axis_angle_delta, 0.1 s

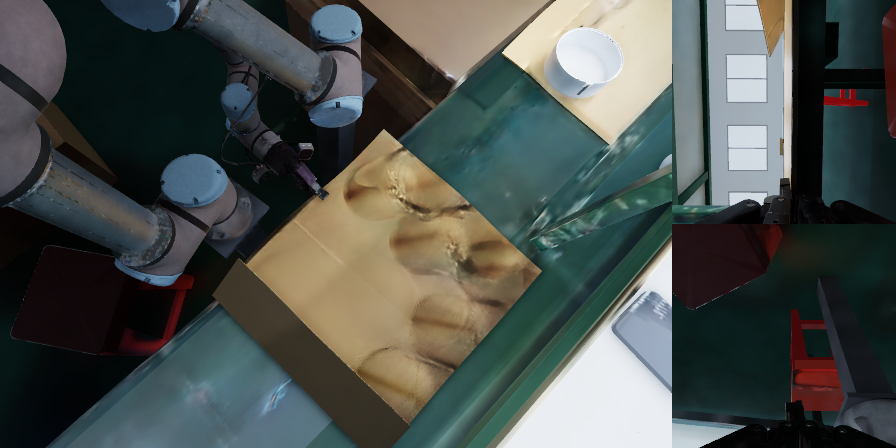R -286 -436 165, 65 0 -76, 0 100 0, 0. L 164 -41 3, 100 -9 0, 0 1 -100, 4. Camera 399 -295 938, -17 22 -96, 80 60 0

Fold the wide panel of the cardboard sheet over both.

right position: 0.0 0.0 0.0
left position: -0.1 -0.2 0.8; rotation: 0.99 -0.11 0.00 5.8; gripper: 0.0
